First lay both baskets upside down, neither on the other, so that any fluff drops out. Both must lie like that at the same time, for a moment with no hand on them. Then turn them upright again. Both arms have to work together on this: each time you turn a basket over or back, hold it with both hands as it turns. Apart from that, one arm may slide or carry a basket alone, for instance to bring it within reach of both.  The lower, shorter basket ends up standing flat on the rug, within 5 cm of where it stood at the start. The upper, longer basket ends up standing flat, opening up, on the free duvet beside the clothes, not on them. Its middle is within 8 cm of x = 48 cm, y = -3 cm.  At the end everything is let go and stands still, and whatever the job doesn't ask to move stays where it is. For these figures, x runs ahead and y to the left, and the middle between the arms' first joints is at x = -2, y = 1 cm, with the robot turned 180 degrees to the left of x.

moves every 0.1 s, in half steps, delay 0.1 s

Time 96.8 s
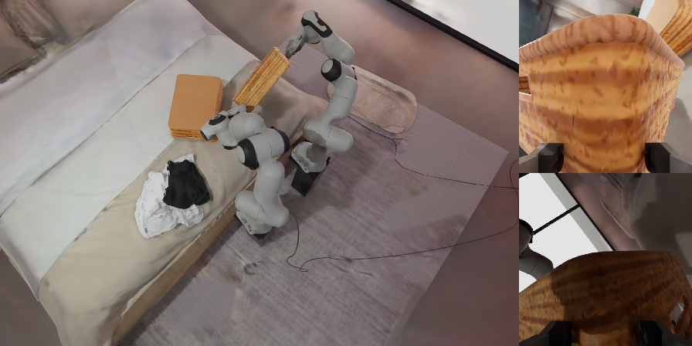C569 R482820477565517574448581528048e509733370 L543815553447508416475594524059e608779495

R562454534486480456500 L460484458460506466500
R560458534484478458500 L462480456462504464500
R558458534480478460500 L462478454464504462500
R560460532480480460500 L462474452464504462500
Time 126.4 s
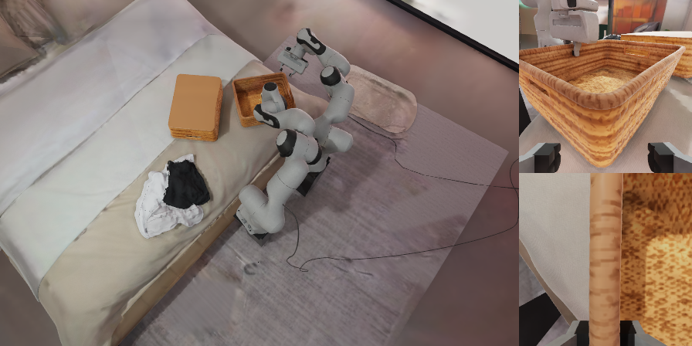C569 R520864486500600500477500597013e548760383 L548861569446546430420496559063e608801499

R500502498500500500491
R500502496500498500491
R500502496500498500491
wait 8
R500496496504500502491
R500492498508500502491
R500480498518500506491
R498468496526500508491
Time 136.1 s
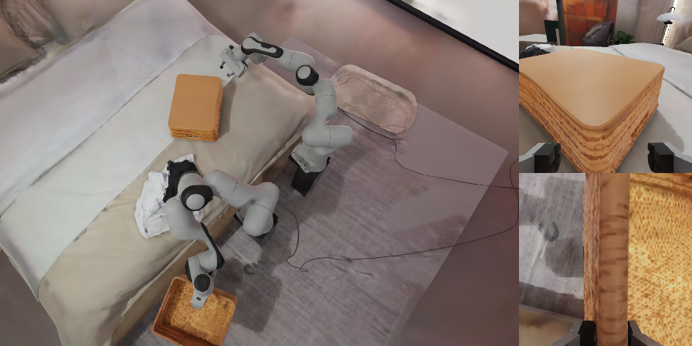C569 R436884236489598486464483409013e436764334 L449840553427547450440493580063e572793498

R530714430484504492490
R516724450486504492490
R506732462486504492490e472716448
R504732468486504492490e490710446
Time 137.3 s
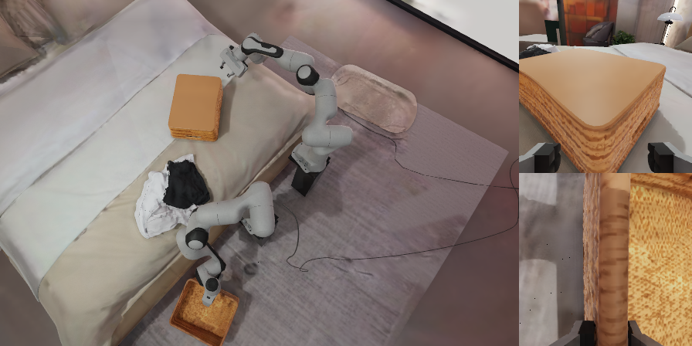C569 R432966232490598485460483410013e432828308 L449841553428547450440493580063e572793498

R536566478504496490490
R536554480508494490490
R538546484510494490490
R540540490506494490490
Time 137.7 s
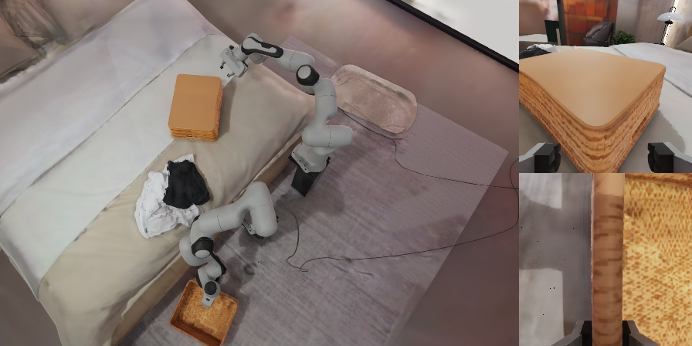C569 R432972230493599490459488410011e436832299 L449841553428547450440493580063e572793498

R542538496504494492491
R544534502502496492491
R546532504500496494491
R546530502498496494491
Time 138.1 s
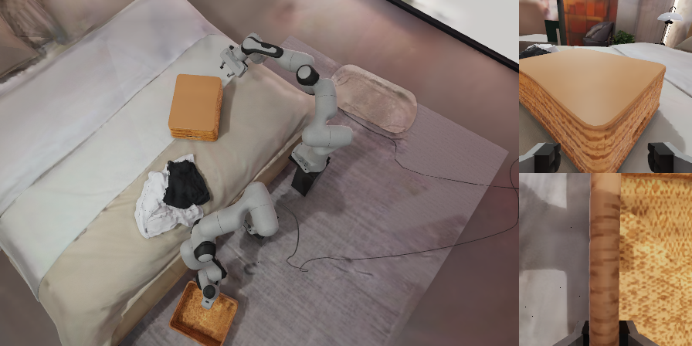C569 R431973229494600493460491409010e437832295 L449841553428547450440493580063e572793498

R546528502498496494491
R546528502498496494491
R546528502498496494491
R542526502498496494492
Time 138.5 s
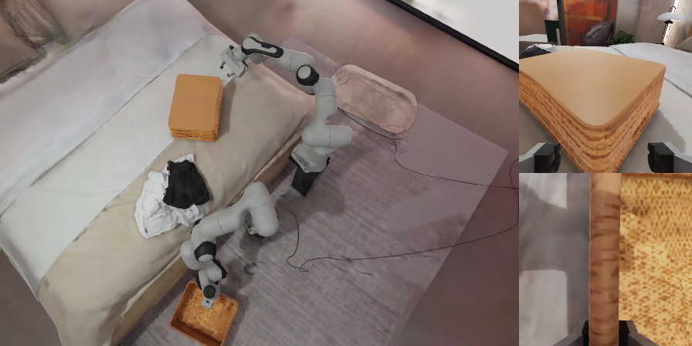C569 R432974229495600493460492409009e438833295 L449841553428547450440493580063e572793498

R530518500
R514510498
hold
R494496498
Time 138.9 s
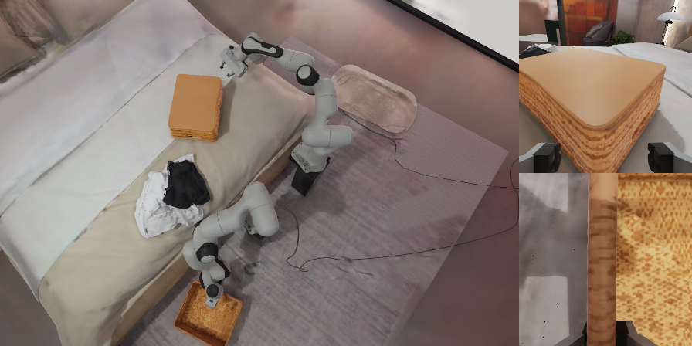C569 R437977229497600492461492408008e439835295 L449841553428547450440493580063e572793498

R496496498
R496496500
R498498500
R498498500
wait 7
R500496500500500500540
R500496500500500500540
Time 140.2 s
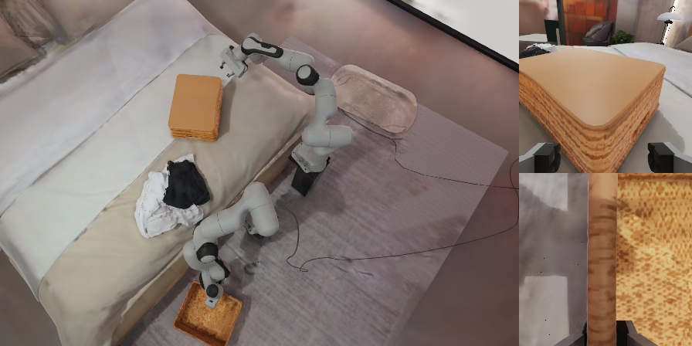C569 R437977229497600492461492408011e439835295 L449841553428547450440493580063e572793498

R500484502500500500540
R502474506502500500523
R506448512502506500507
R510422516504512498505
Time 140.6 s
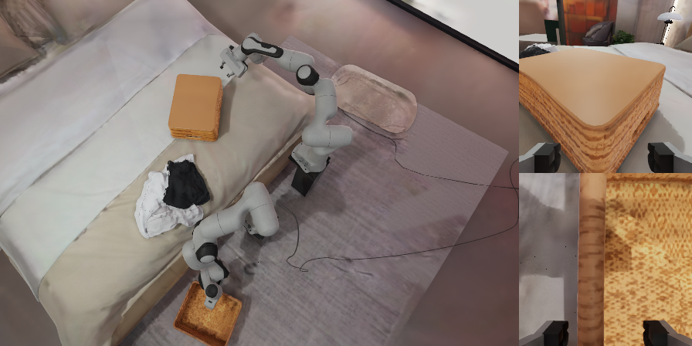C569 R436975228496599491462490408056e438833295 L449841553428547450440493580063e572793498

R510388526504528496509e448396542
R508362532504542494509e442374558
R506346544504564492506
R506338554504582490500
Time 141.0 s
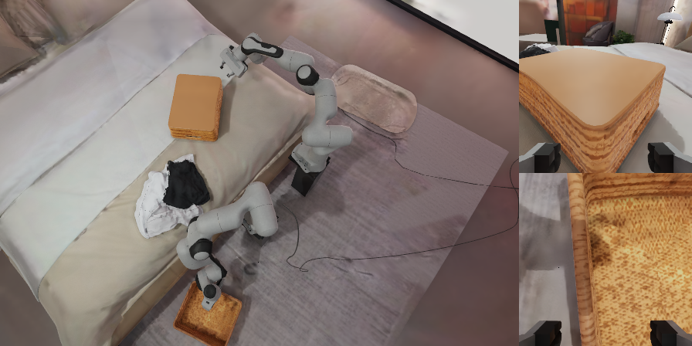C569 R435962226497599489449489415064e433822298 L449841553428547450440493580063e572793498

R508334558506594490500
R510334560508600488500
R510336560508604488500e482362598
R512338560508606486500e492364598
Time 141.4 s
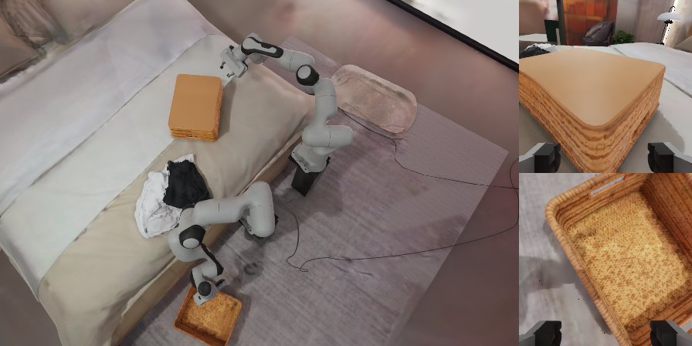C569 R433939230498599487416491446064e427804309 L449841553428547450440493580063e572793498

R512338560508610484500
R512342562508610482500
R512342560508610482500
R512344560510608482500
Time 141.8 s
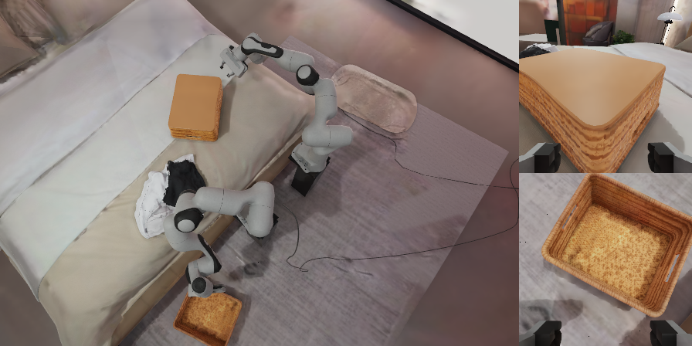C569 R432915233500599485400500498064e427787323 L449841553428547450440493580063e572793498

R510346560510608482500
R508348562512608482500
R504354566512610482500
R500358570512610482500
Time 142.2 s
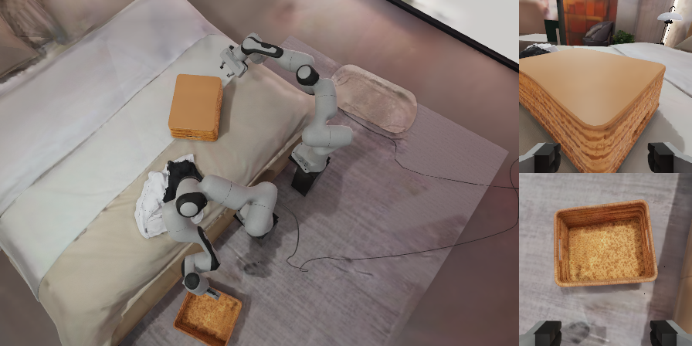C569 R431892237503598483414511550064e433770334 L449841553428547450440493580063e572793498

R496364576514610482500
R494370578514610482500
R490374580514610482500
R490378582514610482500
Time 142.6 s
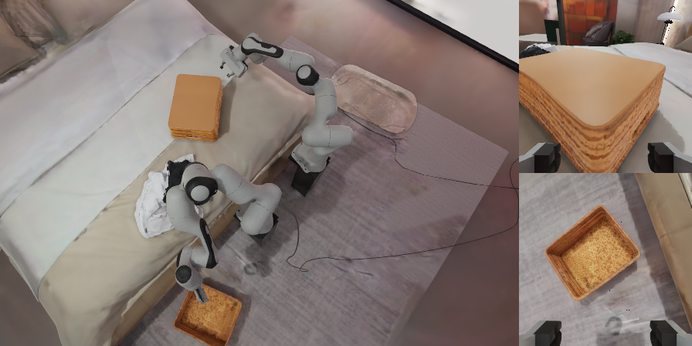C569 R427870243504598481455519587064e445753345 L449841553428547450440493580063e572793498

R490382582514610482500
R490384580514610480500
R490384578514606482500
R488380576514602482500
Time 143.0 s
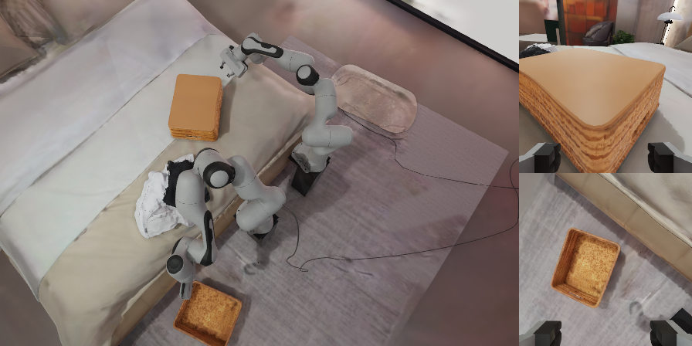C569 R422849252503598481509519598064e461741354 L449841553428547450440493580063e572793498

R482364578512592484500
R478350580508582484500
R474344586506566488500
R472340592502554490500
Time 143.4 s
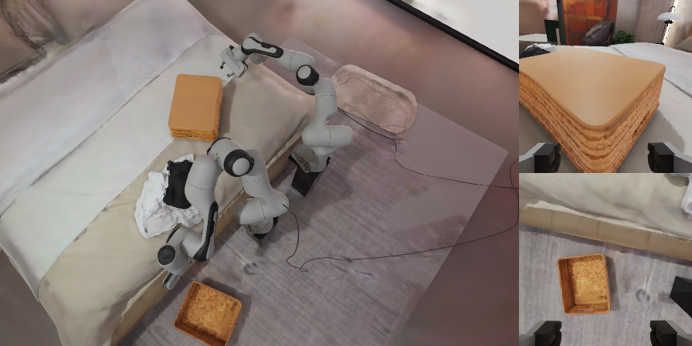C569 R417829263499599485552513585064e478736363 L449841553428547450440493580063e572793498

R474362610500548490500
R478386628498546492500
R484424654498550492500
R490452670498552492500
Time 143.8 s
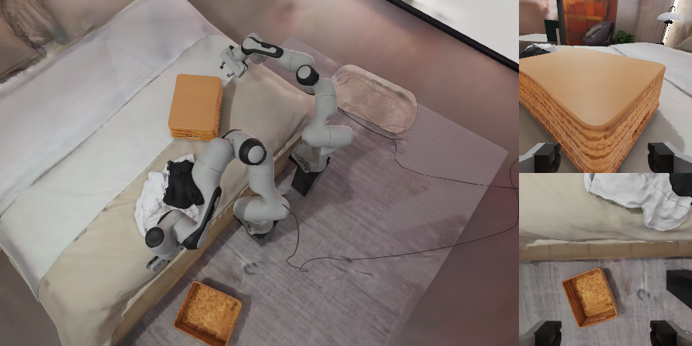C569 R410808279496599487571512570064e491739375 L449841553428547450440493580063e572793498

R492472684500554494500
R492482690500556496500e616532542
R496482690502558496500e616524526
R500480688504558498500
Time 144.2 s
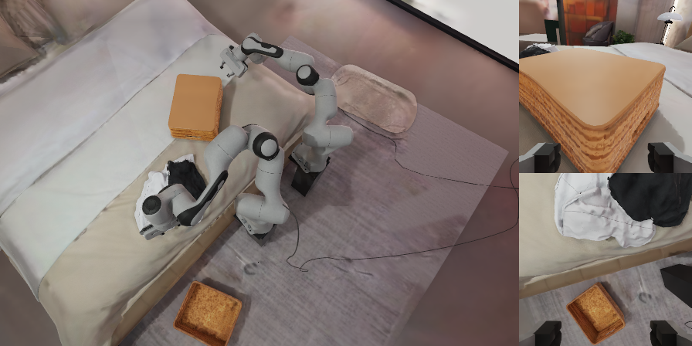C569 R405803307494599487587512548064e506744383 L449841553428547450440493580063e572793498

R502472686506556498500
R500464684506556496500
R498454684506556496500e566494478
R494450684506554494500e550484470
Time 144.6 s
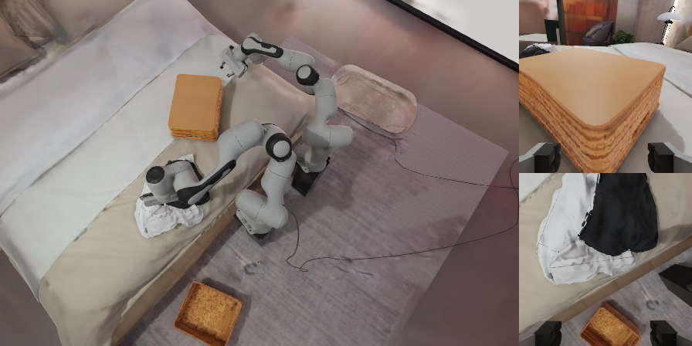C569 R403799337490599491597512522064e520746384 L449841553428547450440493580063e572793498

R488460684506552494500
R480470682506548492500
R464496678508544490500
R452516674512540488500
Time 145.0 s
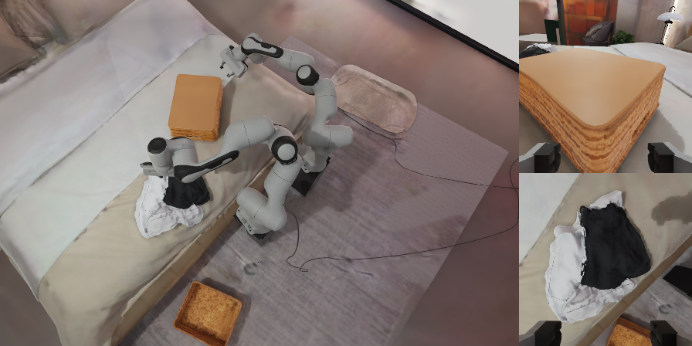C569 R401793365486599494599514497064e526745381 L449841553428547450440493580063e572793498

R436540668518534484500e406444462
R418556660524530482500e374440458
R406566656538526478500
R402566658550524472500
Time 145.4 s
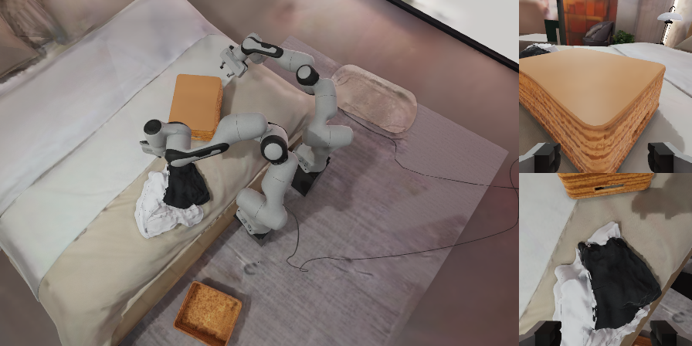C569 R393800390490600501598510480064e517742380 L449841553428547450440493580063e572793498

R402560660562522466500
R404552662568524464500
R406548660572524462500
R414552656568526460500e312576496
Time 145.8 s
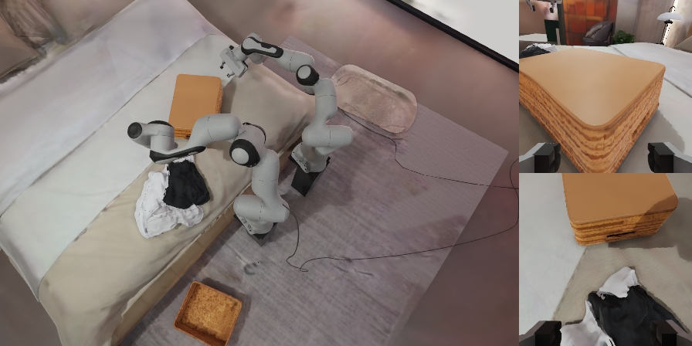C569 R378813415506595529596502473064e491741377 L449841553427547450440493580063e572793498

R426574646564526460500e320604504
R434600638558526462500
R448616614548524466500
R462624594540522470500
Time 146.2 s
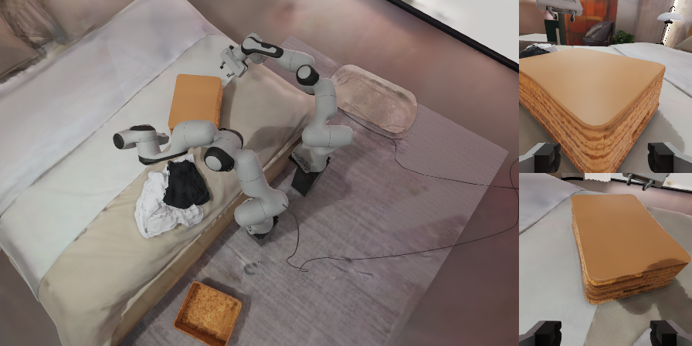C569 R368820436526575560593496464064e467751375 L449841553427547450440493580063e572793498

R476604566528520476500
R488578546522518482500
R494544526512514490500
R496520512506512496500
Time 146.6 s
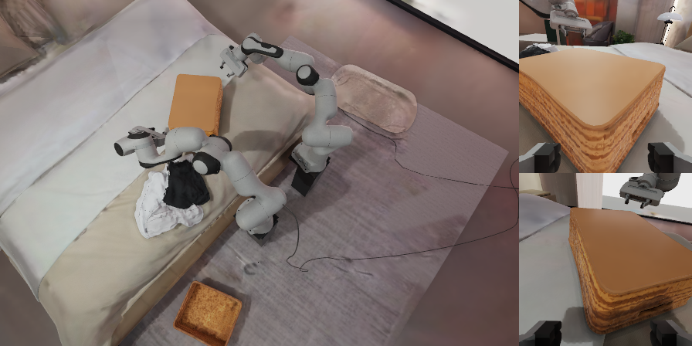C569 R364835446538561569591491458064e454766377 L449841553427547450440493580063e572793498

R500506504504510498500
R502504500504508498500
R504508498502508496500
R504512496502508496500
